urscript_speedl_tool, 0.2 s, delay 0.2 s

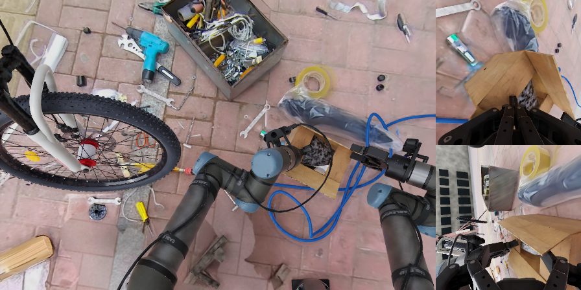R 429 986 108, -81 42 41, 37 91 -19, 87. L 289 1054 109, 54 82 20, 76 -58 29, 0. Camera 1199, 0 99 13, 100 0 0

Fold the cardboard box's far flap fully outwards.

speedl(in_tool([0.049, -0.003, -0.002, 0.00, 0.00, 0.00]), a=5) # right
rq_move(0) # right
speedl(in_tool([0.001, 0.009, -0.011, 0.01, 0.00, -0.01]), a=5) # left
rq_move(255) # left
